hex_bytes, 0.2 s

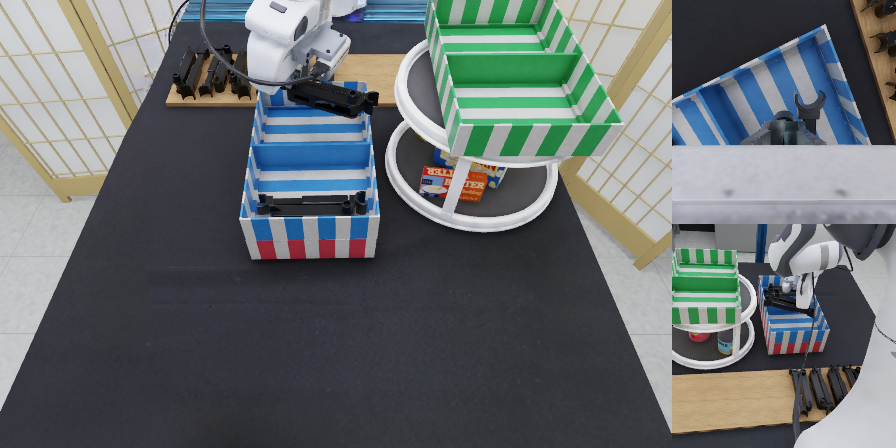R -72 388 574, -16 99 7, 41 0 91, 3. Camera 566, 0 81 59, 100 0 0

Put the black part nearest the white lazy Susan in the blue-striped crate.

75554B80589F7F9479FFF
